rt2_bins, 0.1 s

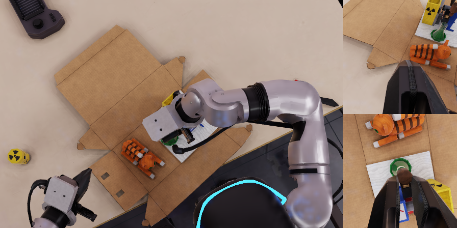R 257 7 109, -4 39 -92, 99 11 0, 15. L 238 205 133, 55 -67 -50, -76 -65 3, 0. Camera 123 67 918, 20 -9 -98, -41 -91 0

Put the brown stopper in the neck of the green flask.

0 127 128 125 128 128 129 255 128 128 128 128 128 128 255
